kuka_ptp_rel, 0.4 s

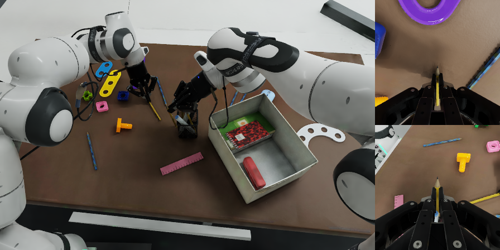R joints 14 16 16 -109 59 117 -107, 452 71 165, -33 74 -58, 94 33 -11, 6. L joints -19 36 4 -86 -21 104 -40, 595 199 14, -35 -24 -91, 57 -82 0, 6. Camera -8 -38 847, 51 6 -86, 9 -100 -2

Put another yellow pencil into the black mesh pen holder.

R: PTP_REL {A1 -0.13, A2 0.17, A3 0.09, A4 0.03, A5 0.24, A6 -0.01, A7 -0.28}
R: GRIP(23.8)
L: PTP_REL {A1 -0.53, A2 -9.16, A3 -0.55, A4 -9.91, A5 0.07, A6 8.82, A7 9.17}
L: GRIP(0.0)
